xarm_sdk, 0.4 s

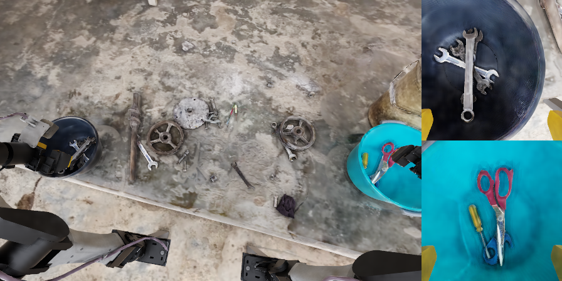R 364 -569 198, 49 -30 -82, -54 -84 -1, 93. L 244 503 180, 33 -8 -94, -23 -97 1, 93. Camera 147 1 753, 34 6 -94, 16 -99 0
right.set_servo_cartesian([364.3, -569.1, 198.4, -179.3, -34.9, -33.1])
right.set_gripper_position(839)
left.set_servo_cartesian([244.0, 502.8, 179.7, 179.6, -19.8, -13.1])
left.set_gripper_position(838)

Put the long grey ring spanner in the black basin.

finish()
